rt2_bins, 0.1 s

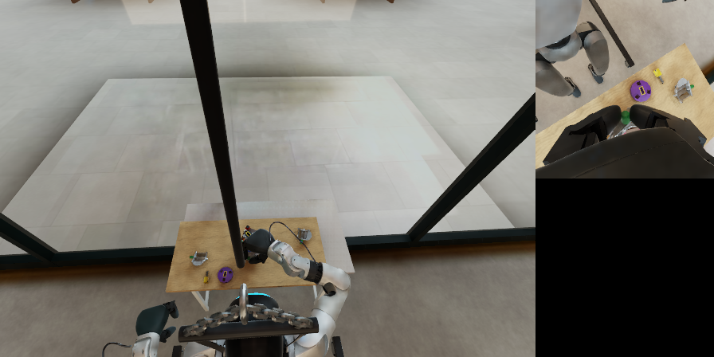R 261 20 260, -28 45 -85, 53 81 25, 8, tips -24 72 122, -24 88 121, -58 39 54. L 102 264 168, 9 -31 -95, 99 -7 12, 22, tips 13 66 125, 12 90 123, 46 35 50. Camera -75 -17 1056, 66 -4 -75, -5 -100 1

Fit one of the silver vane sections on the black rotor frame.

0 130 137 133 133 140 133 255 128 128 128 128 128 128 128 128 128 128 128 128 128 128 128 185 128 128 128 128 128 128 128 128 128
